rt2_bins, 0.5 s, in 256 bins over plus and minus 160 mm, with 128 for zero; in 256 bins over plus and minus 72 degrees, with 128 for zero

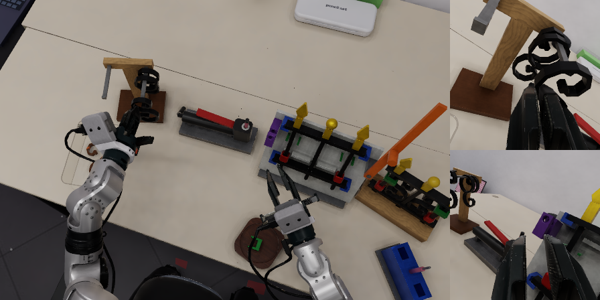R 332 -44 173, 75 65 12, 60 -75 29, 16. L 373 262 146, 96 14 -22, 24 -83 50, 3. Camera 75 -34 922, 34 12 -93, 32 -95 0

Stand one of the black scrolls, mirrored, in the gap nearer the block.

0 80 149 139 112 129 189 205 106 115 130 133 126 125 255
